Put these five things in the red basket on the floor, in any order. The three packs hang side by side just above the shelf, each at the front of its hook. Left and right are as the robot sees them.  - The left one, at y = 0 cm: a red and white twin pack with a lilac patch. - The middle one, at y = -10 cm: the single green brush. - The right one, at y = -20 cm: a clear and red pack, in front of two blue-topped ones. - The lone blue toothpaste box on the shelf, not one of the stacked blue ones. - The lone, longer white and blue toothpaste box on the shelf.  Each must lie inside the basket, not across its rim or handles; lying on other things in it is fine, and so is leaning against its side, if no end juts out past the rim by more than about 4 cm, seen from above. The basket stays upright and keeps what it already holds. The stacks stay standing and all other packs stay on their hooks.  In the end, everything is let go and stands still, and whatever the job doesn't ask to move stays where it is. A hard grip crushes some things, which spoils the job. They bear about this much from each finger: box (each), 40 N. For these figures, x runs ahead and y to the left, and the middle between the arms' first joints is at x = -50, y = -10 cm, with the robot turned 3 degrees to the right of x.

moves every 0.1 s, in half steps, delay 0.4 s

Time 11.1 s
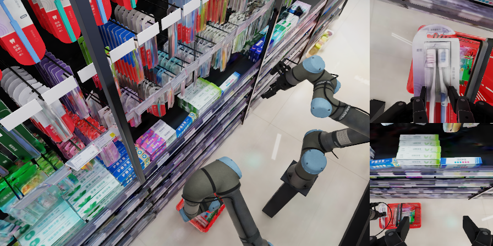C554 R605750476462587531565501576088 L525924390500600500543500590040

L499642504502482498490
L510636514503472496490
L524626527503460494490
L529620532503456494490
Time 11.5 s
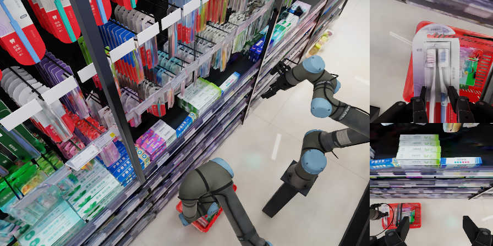C554 R605750476462587531565501576088 L523940389501600501541499591040

L530612534503456496490
L528608534503460496490
L524596527503468496490
L518586522503476496490
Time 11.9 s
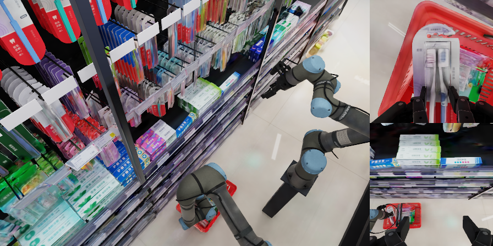C554 R605750476462587531565501576088 L525965392502600503523497597040

L515578517501482496490
L515576517501484496490
L512562512500486498490
L510550510500490498490
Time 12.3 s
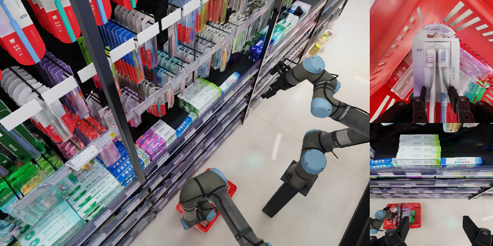C554 R605750476462587531565501576088 L529982397504600505501495600040

L505526505500494498520
L504512503500498498520
L502500498500500500520
L502500498500500500512
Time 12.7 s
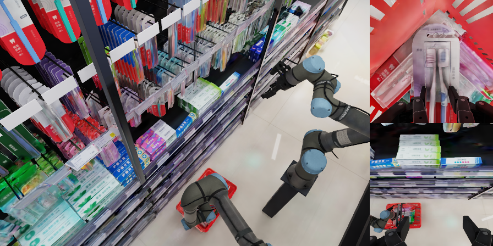C554 R605750476462587531565501576088 L531995400505600506490495599040

hold
hold
hold
hold
